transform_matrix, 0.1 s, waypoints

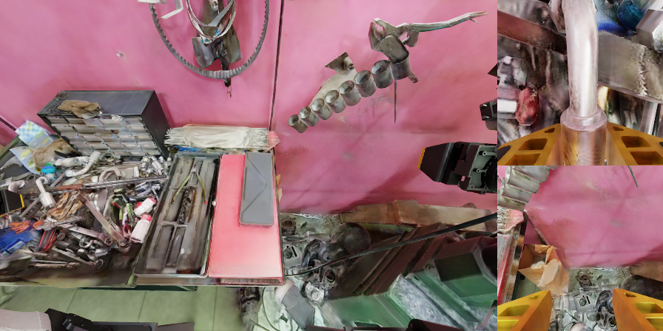R 278 -325 295, 79 7 -61, 2 -100 -9, 42. L 276 635 79, 43 2 -90, 40 -90 17, 26. Camera 57 1 557, 61 1 -79, 1 -100 -1
right matrix: 0.616 0.018 0.787 0.278 -0.062 -0.996 0.071 -0.325 0.785 -0.093 -0.612 0.295; gripper: 0.042
left matrix: 0.812 0.398 0.427 0.276 0.432 -0.902 0.018 0.635 0.392 0.170 -0.904 0.079; gripper: 0.026

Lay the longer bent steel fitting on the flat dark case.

right matrix: 0.676 0.008 0.737 0.287 -0.168 -0.972 0.165 -0.265 0.717 -0.235 -0.656 0.285
left matrix: 0.802 0.394 0.450 0.276 0.415 -0.908 0.055 0.625 0.430 0.143 -0.891 0.149; gripper: 0.000
